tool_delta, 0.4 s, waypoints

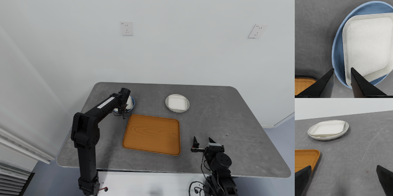R 325 681 305, 0 25 97, 99 11 -3, 88. L -176 706 545, -13 90 43, -18 -44 88, 21. Camera 791, 0 73 68, 100 0 0

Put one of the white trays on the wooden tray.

L493506563504499493499
